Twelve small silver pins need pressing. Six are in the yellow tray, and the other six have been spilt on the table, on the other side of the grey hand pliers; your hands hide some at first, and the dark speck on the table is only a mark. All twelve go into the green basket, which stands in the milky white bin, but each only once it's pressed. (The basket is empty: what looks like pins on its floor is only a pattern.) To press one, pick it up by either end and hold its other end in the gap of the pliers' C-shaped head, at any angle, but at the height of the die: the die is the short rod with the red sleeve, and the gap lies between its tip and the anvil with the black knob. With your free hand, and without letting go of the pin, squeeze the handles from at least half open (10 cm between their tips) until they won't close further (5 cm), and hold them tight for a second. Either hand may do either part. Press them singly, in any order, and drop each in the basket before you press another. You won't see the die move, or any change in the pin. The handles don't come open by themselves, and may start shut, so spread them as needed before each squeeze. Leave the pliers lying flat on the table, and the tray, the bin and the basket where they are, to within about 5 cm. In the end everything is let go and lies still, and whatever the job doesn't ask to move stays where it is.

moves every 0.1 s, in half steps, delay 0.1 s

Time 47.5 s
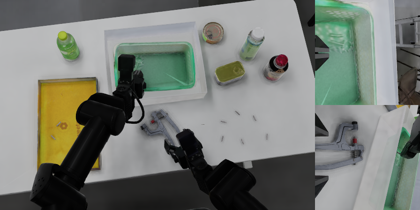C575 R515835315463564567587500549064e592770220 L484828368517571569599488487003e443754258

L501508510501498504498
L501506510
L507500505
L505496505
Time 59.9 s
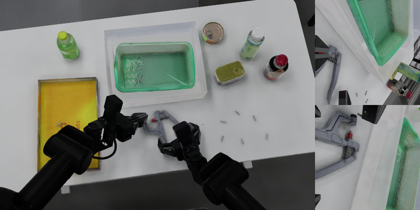C575 R513840322465564568589500546107e585771225 L491830330571555544567464435003e415755240

R496502503 L513506508
R496500503 L511506507502500496500
R496500503 L513504510
R496500503500502500500 L511504507502500496500
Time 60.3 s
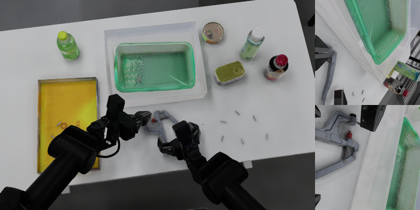C575 R513840323465564568589500545107e585771225 L493831332573552545566463435003e418757241

R496500501 L509502507
Re505498509 L503502504
Re507496509
hold
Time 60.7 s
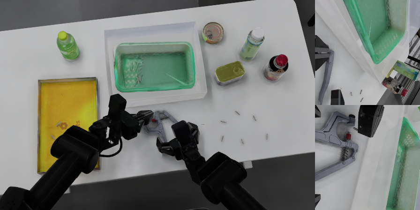C575 R512840323465564568589501545107e584771226 L495831332574550545566463434003e420758242

hold
hold
hold
hold
hold
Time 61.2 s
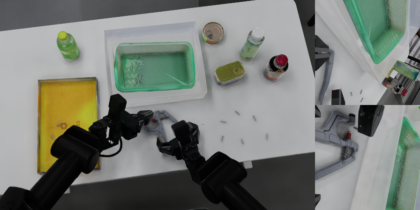C575 R512840323466564568589500545107e585771226 L495831332574550545566463434003e420758242

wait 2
R500504500 L500508502
R500508498 L498514502
R501510496 L498516500
R499508496 L498516498
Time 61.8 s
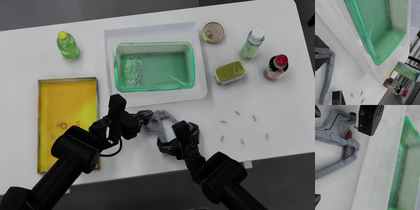C575 R513841323466564569590500544107e585771227 L495833333574550545566463434003e421758242

R499508496 L500516498
R499508496 L500518498
R499508496 L500514498
R497506496 L501508496
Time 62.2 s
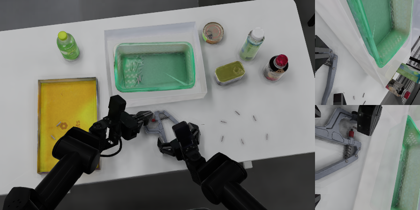C575 R513843323466564569590500544107e584771227 L494836333574550545566463434003e423759243

R497502496 L500504498
R496500498
hold
hold
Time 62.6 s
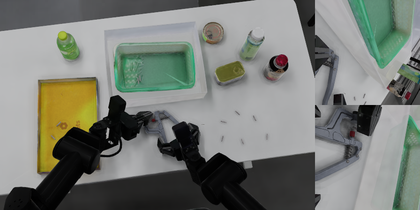C575 R513843323466564569590500544107e584771226 L494836333574550545566463434003e424759243

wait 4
R500498498500498500494
R503496494500498500494
R505496495500500498488
R503496494500500500488
R502494496500498500488
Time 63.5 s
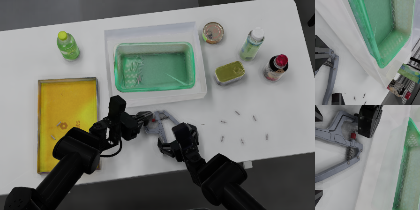C575 R513842322465564568589500545097e585771226 L494836333574550545566463434003e424759243

R504496497500498500488
R504496497500498500488
R502496496500498500488
R502498496500498500488
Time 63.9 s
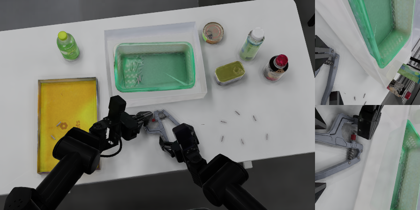C575 R513841321464564568589500546081e586771225 L494836333574550545566463434003e424759243

R502498496500500500488
R502498496500500500488
R502498496500498500488
R504498499500498500488
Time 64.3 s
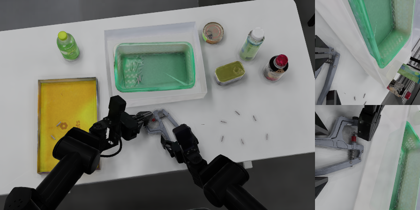C575 R513841320464564568588500547065e587771225 L494836333574550545566463434003e424759243

R504498499500498500488
R502498498500500500488
R502500498498500498488
R502500498498500500488
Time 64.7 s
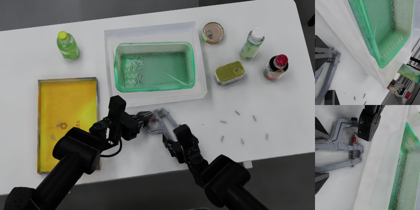C575 R513840320463564568588500548055e588771225 L494837333574550545566463434003e424759243

R502500500500500500494
R502500502500500500494
R502500500500500500494
R502500500500500500504
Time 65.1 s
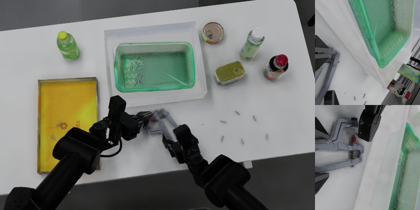C575 R513840320463564567588500548055e588771225 L494837333574550545566463434003e424759243

R502500500500500500490 L501500496502500500490
L499500492
L497500494
L496502498
L496500501
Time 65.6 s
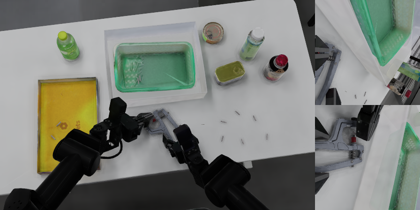C575 R513840320463564567588500548055e588771225 L495836332574550545565463434003e423759242

L496500501
L496500501
L496500501
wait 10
R500500500500500500514 L496472498
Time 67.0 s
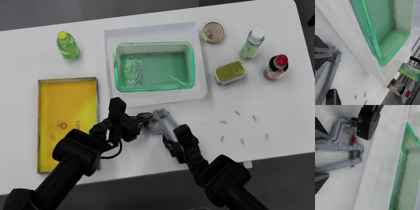C575 R513840320463564567588500548055e588770225 L494836332574550546566464434003e422759242

R500500500500500500510 L492442497500498502498
R505486489500500500507 L488426502499490506498
R513470475 L487424504499484510498
R516466472 L492430501499484508498
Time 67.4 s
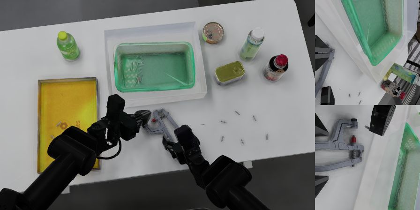C575 R514838318463564567588500548064e589770224 L493826332569553549571465438003e415756240

R508482483 L489438521499484508498
R501496494 L485446538499482510498
L486446547501482510498
L488460559501482508498
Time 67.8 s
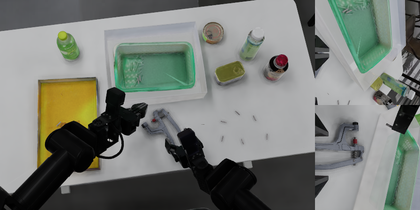C575 R516835316463564567588500548064e593769221 L490815336557559556581470449003e411753240

L489476569499482510498
L491482569499482508498
L493488572499482508498
L493502574499482510498
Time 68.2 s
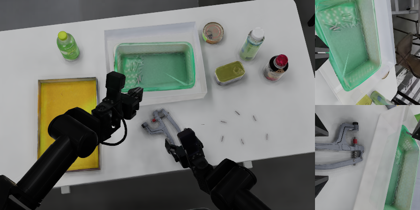C575 R516835316463564567588500548064e593769221 L486812348545564563589476461003e416753246

L495504570499482508498e557504540
L498520562499482508498e562506534
L503536553499482508498
L506540545499484508498
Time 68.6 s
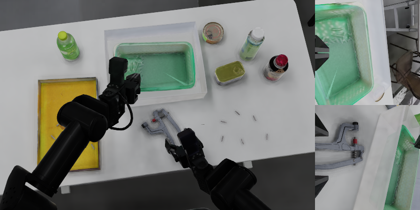C575 R516835316463564567588500548064e593769221 L483816361531568567595482474003e426753253

L509522527499490506498
L508520517499492504498
L506524515499492504498
L507526511498494504498
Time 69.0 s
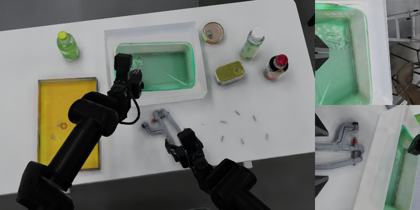C575 R516835316463564567588500548064e593769221 L483823366522569569597486482003e435753257

L509518511500496502498
L507514511502496502498
L507512507500496502498
L507510507
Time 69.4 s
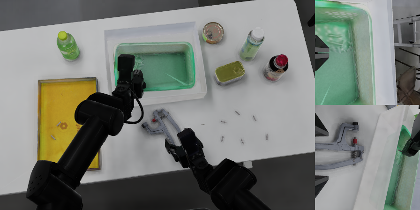C575 R516835316463564567588500548064e593769221 L484827368518570569598489486003e441753259

L505508509500496502498
L505510509
L507506507502498500498e512488514
L505502505e503490510
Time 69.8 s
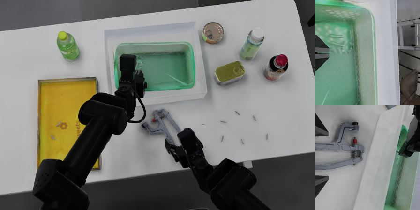C575 R516835316463564567588500548064e593769221 L484830369515571569599489489003e444752260

L499498506
L495496505
L499496504
L500496502
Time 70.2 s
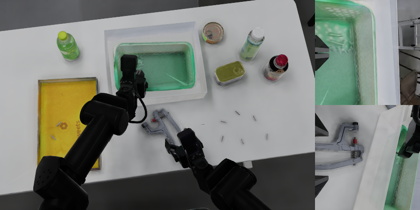C575 R516835316463564567588500548064e593769221 L485830369515571569599490489003e444751261

L502496502
hold
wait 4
R500500500500500500460 L500500500500500500522
R500498500500500500460 L500500500500500500522
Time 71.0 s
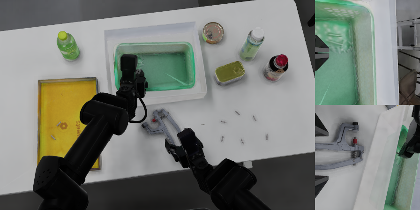C575 R516835316463564567588500548058e593769221 L484830369515570569599490489004e444751261

R500498500500500500460 L498474488494496499516
R500500500500500500473 L493446475490490499505
R500500500500500500485 L492456483496494498500
L483466472493490495500
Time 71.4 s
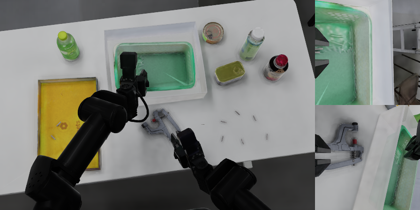C575 R516835316463564567588500548007e593769221 L484823367513573568599489493022e439752260

L476464455482482496500
L477458463485484494500
R500502498 L469470458487484494500
L458480446484480496500
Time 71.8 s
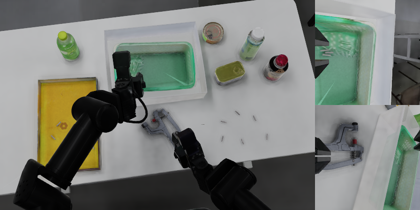C575 R516835316463564567588500548003e593769221 L480815360508579561599486506023e432753256

R500504498 L460488449484482496500e463506473
R500504498 L460498449485484494500e465506471
R501506496 L451504445484482496500
R499506496 L454508448484482496500
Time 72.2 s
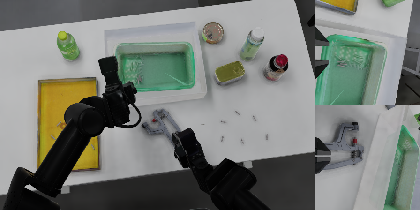C575 R516835316463564567588500548003e593769221 L473812350503585553596484521023e426755251

R499506496 L458514448484482496500
R498506498 L455516444483480494500
R498506498 L458518446485482494500
R498506498 L457522446484482496500
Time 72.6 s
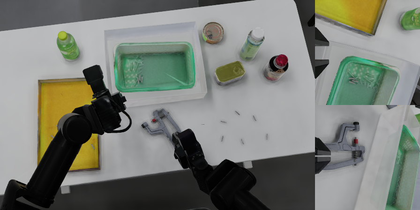C575 R516836315463564567588500548003e593769221 L464813339500590543592483535023e422758244

R498506498 L457524442482480496500
R500506498 L458524446484482496500
R500506498 L460524447484482496500
R498508498 L457526442483480494500
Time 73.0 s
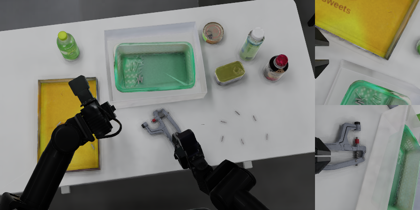C575 R516837315463564567588500548003e592769221 L456817329498595532586485549023e419760237

R498508498 L460524447485482494500
R498506498 L458526446484482496500
R498506500 L462526447484482496500e474494470
R498506500 L464526449484484496500e471490474
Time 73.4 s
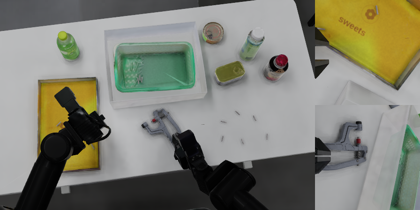C575 R516838315463564567588500548003e592769221 L449821319499598521578488562023e416761231

R498504500 L474518466490492501500
R500502500 L485522478492494501500
R498502500 L490524481492492499500
R498504500 L490526481492492497500e486492496
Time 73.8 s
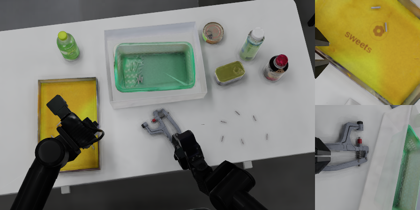C575 R516839315463564567588500548003e592770221 L445825313498599514573492568023e413760228

L494522483494494497500e484490498
L487516488496496501500
R500500502 L491512493498496500500
R500502502 L493514493496496499500
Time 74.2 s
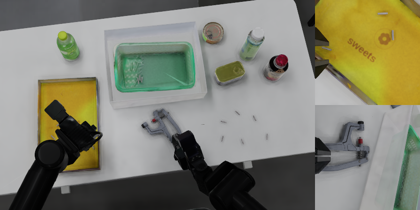C575 R516839315463564567588500548003e592770221 L443829310499599510570493571023e411759227

L493516489496496499500
L495514489496496499500e488490502
L499510492e483488504
L494502499
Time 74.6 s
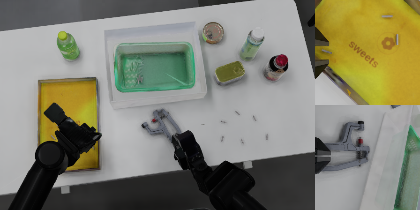C575 R516840315463564567588500548003e591770221 L443832308500600507568495573023e411758227

L496498503
hold
hold
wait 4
R502502496500502500540 L498508502500500500491
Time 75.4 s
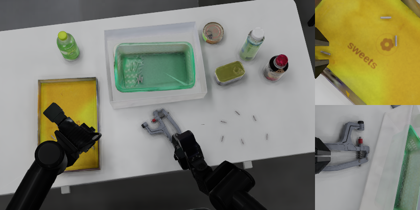C575 R516840315463564567588500548003e591770221 L442832308499600507568495573023e409758228

R505504493500502500540 L498514502500500500491
R507506491500500500540 L500518502500502500493
R509504491500500500529 L503520504
R507504495498500498517 L503524504500504500500
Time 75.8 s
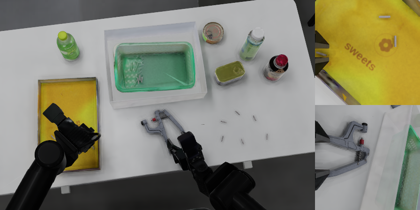C575 R516840314463564568588500547050e592770220 L441835309499600507568495573015e410757229

R502502496498500498507 L503524504e498494516
L504516502e496492514
R500492500 L498508504
R502486500 L499508504
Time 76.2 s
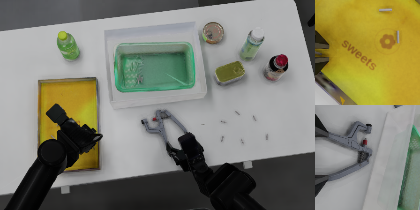C575 R517840313464565567588500548061e592769220 L442839309500600507569495572014e410757231

R502484500 L502512500
R504484501 L506512501
R502486500 L506512501
R504488501 L504508501
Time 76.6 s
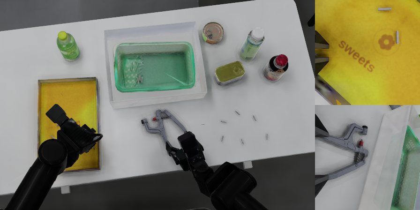C575 R516837314464564567588500548061e593769220 L442841310499600507569495572014e411757231

R504494499 L504504501
L504502501
R502502498 L504502499
L504502499
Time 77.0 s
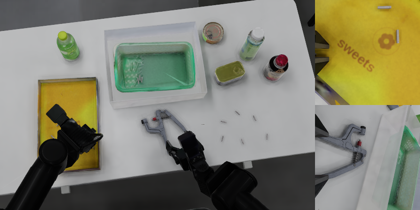C575 R517836314464564567588500548061e594769220 L442841310499600507569495572014e411757232

L504502499
L504500499
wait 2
R500500500500500500540 L504502497
R500500500500500500540 L504502497
R494508515500504500534 L504502497
R488512529500506500515 L502502496
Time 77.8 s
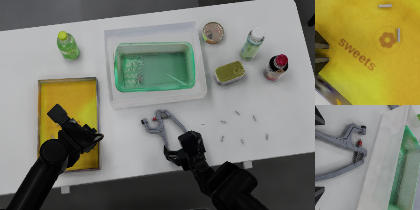C575 R517836314464565567588500547097e593769220 L442841310500600508569495572014e411757231

R489508527502504502505
R491504523502504500500
R492510519500504500500
R489506521
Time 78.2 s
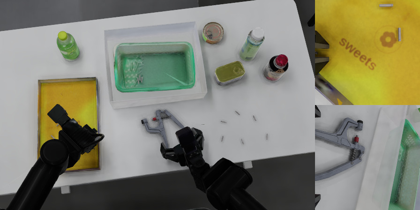C575 R515839318466565569590500544107e589770222 L443841310500600508569495572014e411757231

R492506519500504500500
R494504517
R492504515 Le491492505
R494504515502502500500 Le491492505
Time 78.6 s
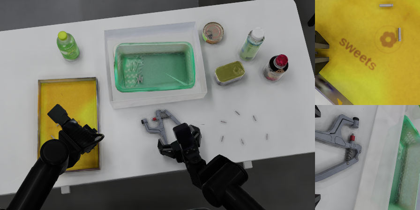C575 R514840321468565569591500542107e586771224 L443841310500600508569495572014e411757231

R492504515
R495502509
R497500506
hold
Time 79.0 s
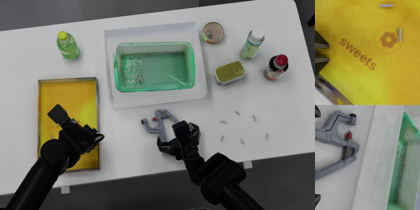C575 R513841323468564570591500541107e584772226 L443841310500600508569495572014e410757232

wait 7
L498500500500502500495
L498500500500502500495
L500500500500500500492
L500498502500500498493
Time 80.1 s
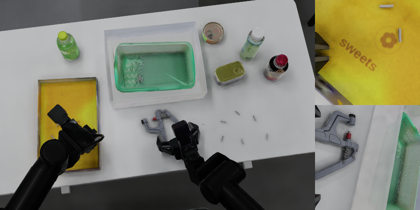C575 R513841323468564570591500541107e584772226 L442841309499600507569495572009e410756232

L500476502504506497495
L496452503508512497500
L498442512517518496500
L506448519523524495500
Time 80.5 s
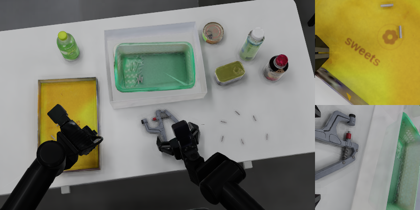C575 R513841323468564570591500541107e584772226 L444836309503599511574490567003e407755230

L518462520525528493504
L525468521523528495500
L533478522523528495500
L541484525523528493500
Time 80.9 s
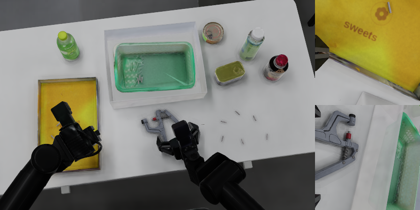C575 R513841323468564570591500541107e584772226 L449830312512596526584477548003e402752228

L539488527523528493500
L539490529523528493500
L539492527523528495500
L539494529523528495500
